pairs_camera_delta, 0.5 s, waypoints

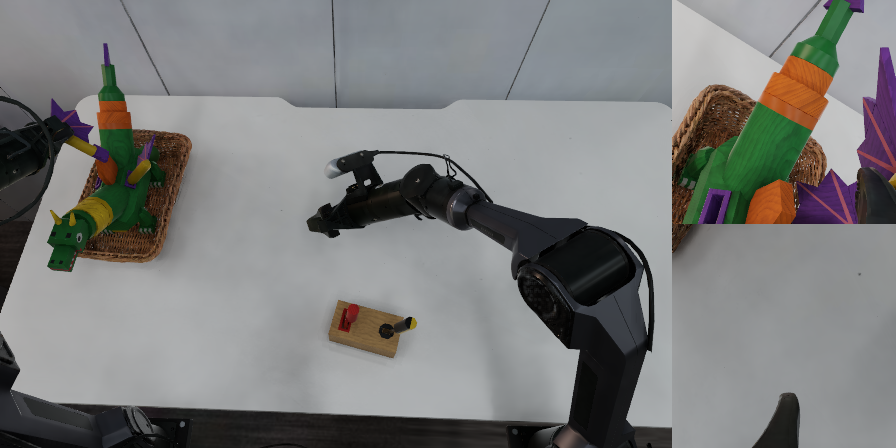R -12 -14 832, -65 16 74, 67 -34 66, 75. L -436 -142 727, 19 -52 83, 80 -41 -44, 17. Camera 855, -3 -44 -90

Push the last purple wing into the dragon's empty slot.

R: position x=+0 y=+0 z=+0 rotation rx=+0.0 ry=+0.0 rz=-0.1 grip=+1 | L: position x=-97 y=+19 z=+71 rotation rx=+7.3 ry=+7.2 rz=+3.9 grip=-17
